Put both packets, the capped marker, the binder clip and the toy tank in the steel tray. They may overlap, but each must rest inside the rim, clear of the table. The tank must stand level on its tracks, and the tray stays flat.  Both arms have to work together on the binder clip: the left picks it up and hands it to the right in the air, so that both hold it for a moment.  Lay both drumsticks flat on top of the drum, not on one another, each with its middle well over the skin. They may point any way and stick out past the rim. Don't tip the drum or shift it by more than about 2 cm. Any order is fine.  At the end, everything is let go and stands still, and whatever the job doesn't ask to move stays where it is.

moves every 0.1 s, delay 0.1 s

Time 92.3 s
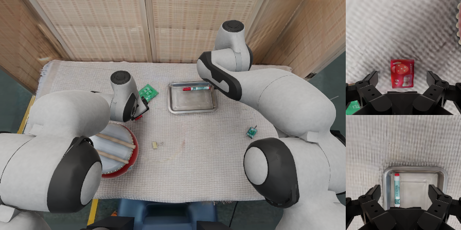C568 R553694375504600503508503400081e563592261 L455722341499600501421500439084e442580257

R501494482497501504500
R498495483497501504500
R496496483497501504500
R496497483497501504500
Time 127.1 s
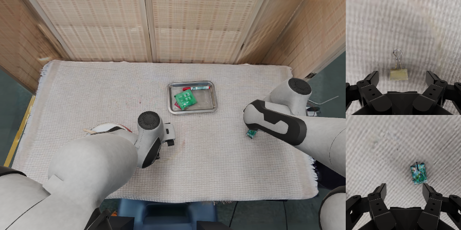C568 R595705322497600500565502424062e577568233 L481720299499600499518499402082e455567236

R518515482500488498506 L497505507
R515516485500490498506 L497504507
R513517486501491498505 L497504507
R513517487501492498500 L497504507
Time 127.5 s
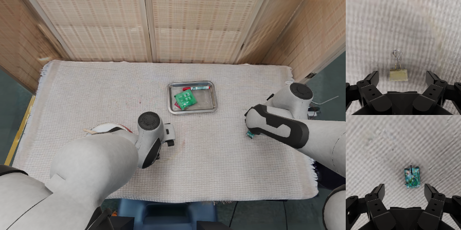C568 R597708320498600500572502430068e579569234 L481720299499600499518499402082e455568236

R513516487500492498500 L497504507
R514513487500493498500 L497504506
R514512488500494498500 L497503505
R514511489500496498500 L498502504
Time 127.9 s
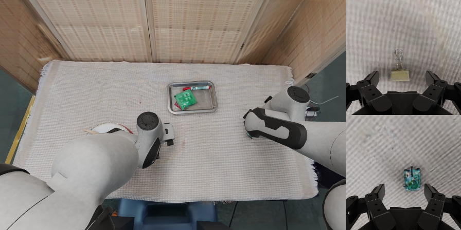C568 R597712320498600500575502434068e580571235 L480721300499600500519500402082e455568236

R513510489500496498500 L500501503
R513508490500497498500 L502500503
R513506490501497498500 L502499503
R513504491501497498500 L502499503
